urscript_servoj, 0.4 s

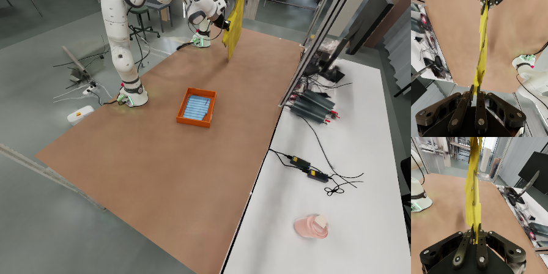R joints 49 10 11 -114 29 173 -55, 394 126 366, 31 71 -64, 94 -16 28, 12. L joints -28 -4 -21 -78 28 60 51, 385 305 592, 13 47 -88, -99 -1 -15, 11. Camera 873 -1142 877, -24 53 -81, 88 48 5
servoj([0.8594, 0.1772, 0.1974, -1.9955, 0.5103, 3.0236, -0.9530]) # right
rq_move(220) # right
servoj([-0.4936, -0.0639, -0.3583, -1.3586, 0.4966, 1.0528, 0.8915]) # left
rq_move(222) # left

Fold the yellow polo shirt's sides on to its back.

servoj([0.8944, 0.1959, -0.0224, -1.7683, 0.0250, 2.6944, -0.7732]) # right
rq_move(255) # right
servoj([-0.4555, -0.2993, -0.2160, -1.7613, 0.3820, 1.6255, 0.7962]) # left
rq_move(254) # left
